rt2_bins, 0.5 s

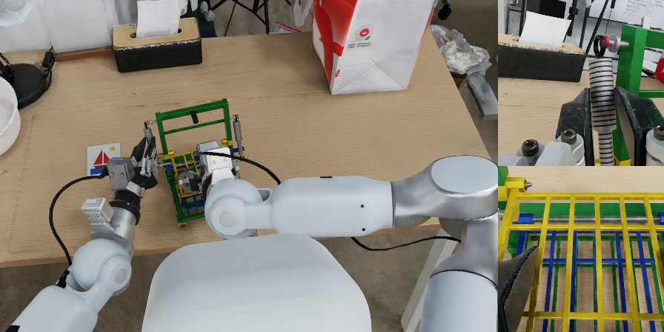R 623 19 103, 79 13 -60, 16 -99 0, 71. L 666 126 154, 95 -30 1, -29 -92 28, 15. Camera -122 22 1037, 62 -8 -78, -13 -99 0

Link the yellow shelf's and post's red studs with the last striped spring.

0 128 128 128 128 128 128 176 131 126 128 132 137 126 255
